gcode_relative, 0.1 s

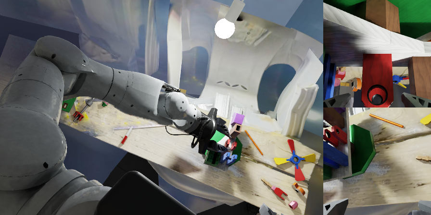R 228 -221 206, 47 40 -79, 16 -92 -36, 56. L 353 -35 104, 24 -76 -61, 95 30 0, 38. Camera 78 26 972, 27 19 -94, 59 -81 0

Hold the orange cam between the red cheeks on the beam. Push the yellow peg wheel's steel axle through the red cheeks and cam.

T1 G91 G1 X0.0 Y0.0 Z0.0 A0.0 B0.0 C0.0 S54.9
T2 G91 G1 X-1.4 Y8.4 Z5.6 A-0.1 B0.1 C0.2 S39.2
